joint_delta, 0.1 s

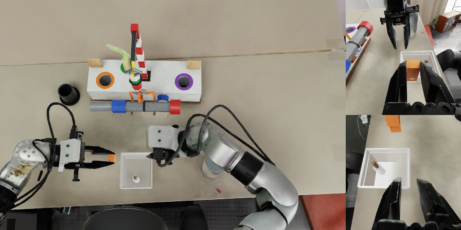R joints -53 -49 49 -11 37 34 49, 246 3 75, -6 75 -66, 100 2 -6, 22. L joints -24 77 -36 -6 -52 -12 -63, 219 95 112, 2 -94 -35, -100 -2 -2, 18. Camera 79 -54 924, 29 0 -96, 1 -100 0

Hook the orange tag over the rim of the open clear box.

R500500500500500500500501 L509487490515513490495482
